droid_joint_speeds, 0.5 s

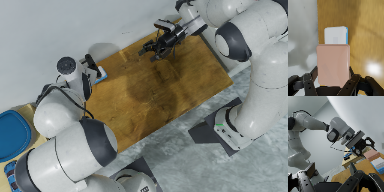R joints 9 33 -14 -123 83 72 -122, 457 -62 223, -16 98 11, 80 19 -57, 87. L joints 0 20 -6 -132 12 163 73, 575 235 69, 19 -1 -98, -98 -1 -19, 76. Camera 125 140 1103, 20 -12 -97, -51 -86 0

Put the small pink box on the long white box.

[0.00, 0.00, 0.00, 0.00, 0.00, 0.00, 0.00, 0.00, -0.01, 0.00, 0.00, 0.01, 0.00, -0.02, 0.00, 0.00]
